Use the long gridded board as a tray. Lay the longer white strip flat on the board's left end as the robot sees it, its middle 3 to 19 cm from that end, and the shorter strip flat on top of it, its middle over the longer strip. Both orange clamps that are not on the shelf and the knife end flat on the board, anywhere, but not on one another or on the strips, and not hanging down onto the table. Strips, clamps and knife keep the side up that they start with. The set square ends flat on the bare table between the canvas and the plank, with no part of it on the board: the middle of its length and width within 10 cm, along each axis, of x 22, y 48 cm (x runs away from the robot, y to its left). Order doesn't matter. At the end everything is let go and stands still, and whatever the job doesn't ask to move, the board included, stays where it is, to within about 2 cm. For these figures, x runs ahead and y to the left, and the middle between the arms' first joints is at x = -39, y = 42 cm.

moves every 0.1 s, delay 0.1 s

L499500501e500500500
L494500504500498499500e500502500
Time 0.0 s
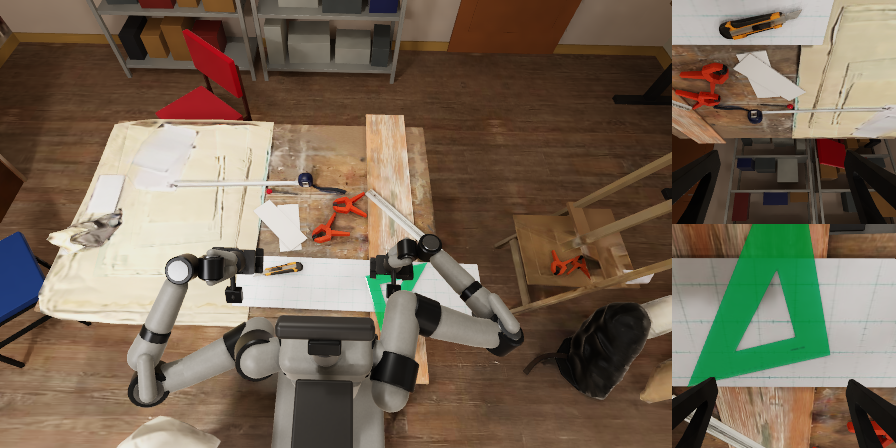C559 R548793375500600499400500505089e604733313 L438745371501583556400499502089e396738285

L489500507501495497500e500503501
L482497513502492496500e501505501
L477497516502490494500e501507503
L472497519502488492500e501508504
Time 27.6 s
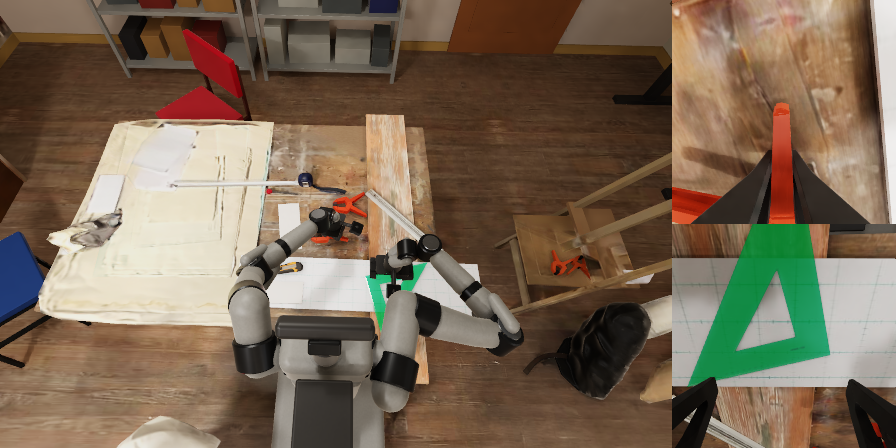C559 R548793375500600499400500505089e604733313 L506820426518598495467501405013e446745357

L488501475500518500490
L488501475500518501490
L488500476500519501490
L489499476500519500490
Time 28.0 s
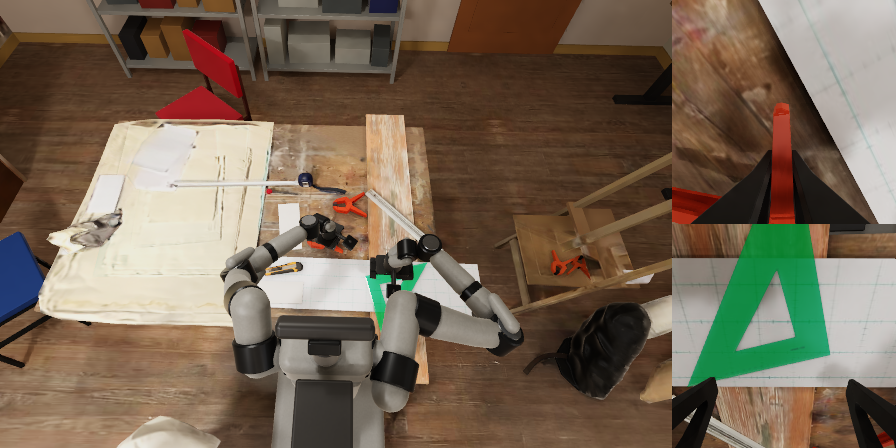C559 R548793375500600499400500505089e604733313 L502821416515598491443501418013e436744355

L489499476500519500490
L489500476500519500490
L490500475500519500490
L490499476500519500490
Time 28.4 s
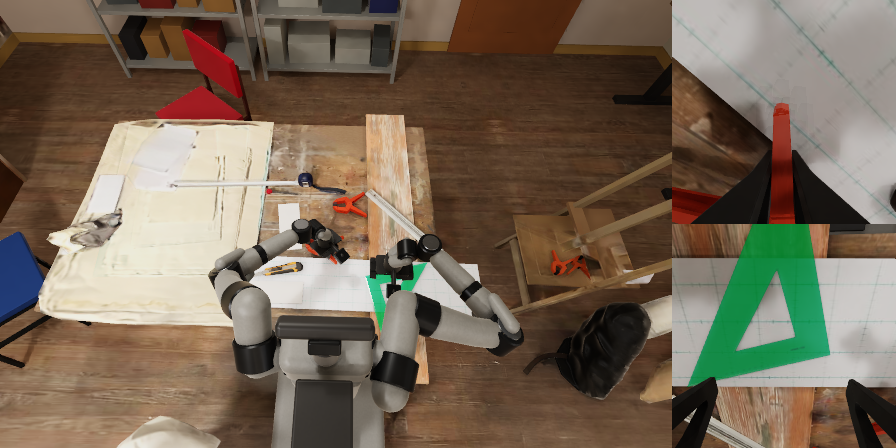C559 R548793375500600499400500505089e604733313 L498820407513598487425501434013e430741353

L490499477501519500490
L490499477501519500490
L489500476501519500490
L490500477501519499490
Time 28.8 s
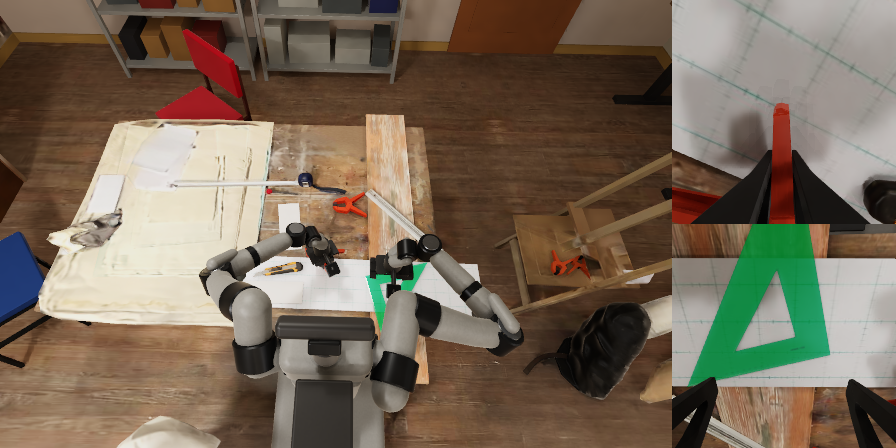C559 R548793375500600499400500505089e604733313 L494820395508598483409500460013e424738350

L491500477501519499490
L491500477501519500490
L492501478501519500490
L493501480500516499490
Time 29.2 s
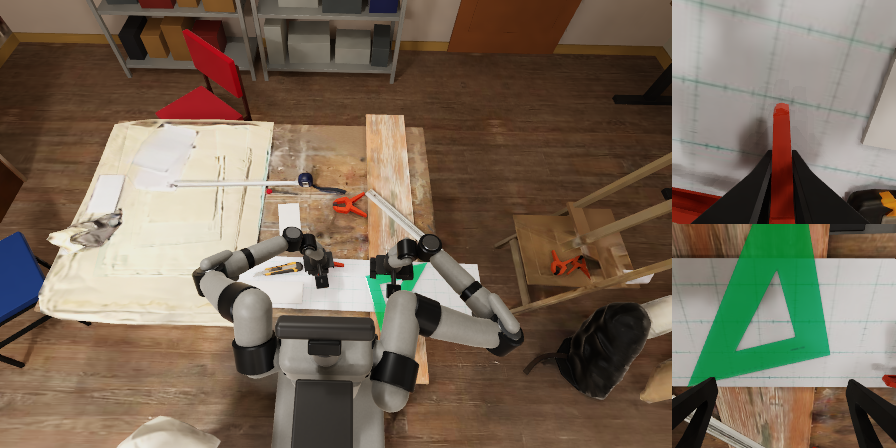C559 R548793375500600499400500505089e604733313 L490820387504598482402501482013e421735349

L494501486500511499490
L496500489501509499490
L497500489501509499490
L497501489500509499490
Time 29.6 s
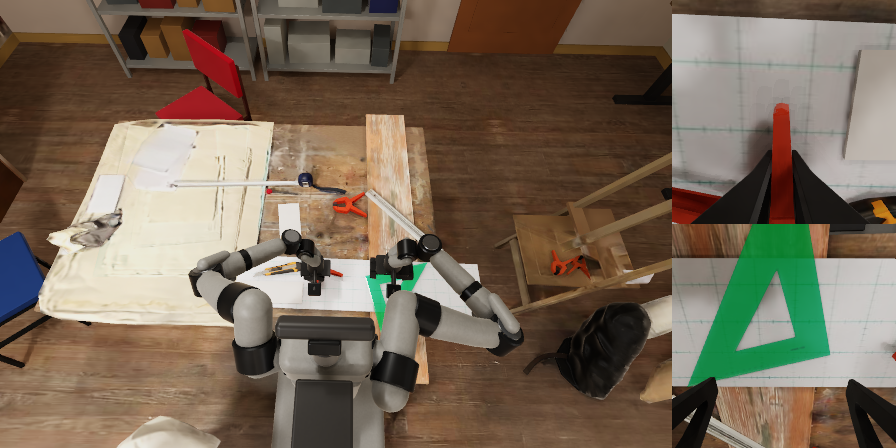C559 R548793375500600499400500505089e604733313 L487820381501598482400501500013e420734348

L498501494500505499490
L500503498
L501505499
L502506498
